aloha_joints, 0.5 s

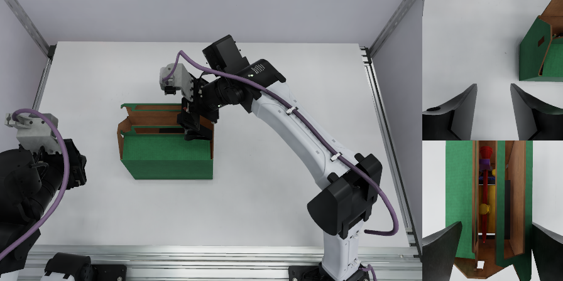R joints 35 118 117 -56 -39 -44, 351 49 218, -2 76 -65, 100 1 -2, 88. L joints -7 39 49 -41 -9 -5, 236 300 234, 85 3 -53, 4 -100 0, 40. Camera 1 -7 860, 42 0 -91, 1 -100 0
[-0.127, 0.683, 0.858, -0.722, -0.150, -0.080, 0.44, 0.613, 2.065, 2.048, -0.975, -0.679, -0.766, 0.98]

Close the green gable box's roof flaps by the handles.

[-0.127, 0.683, 0.858, -0.722, -0.149, -0.080, 0.45, 0.620, 2.031, 2.021, -0.954, -0.675, -0.749, 0.99]
